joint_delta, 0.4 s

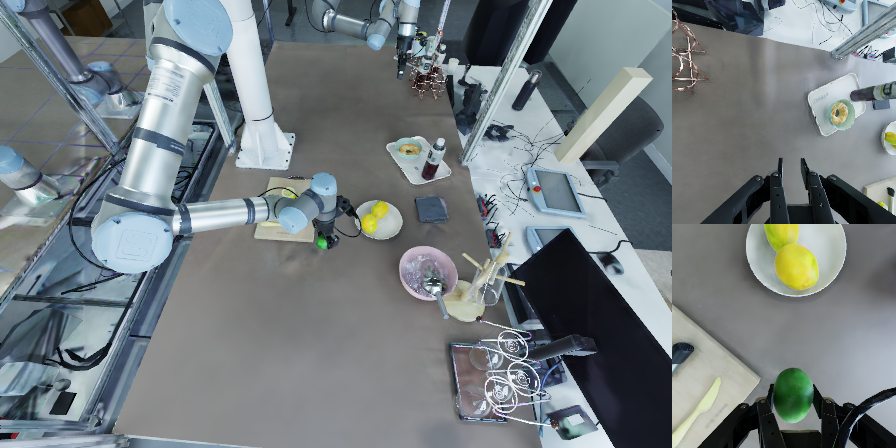R joints 47 -107 111 -60 121 13, 344 -574 83, 0 -1 -100, 64 -77 0, 56. L joints -65 -125 -85 -101 -143 -45, 646 316 244, -1 -29 -96, -1 -96 29, 30. Camera 411 -1134 1001, -3 57 -82, 100 6 1

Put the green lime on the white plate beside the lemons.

R637631525268565613459 L500500500500500500501
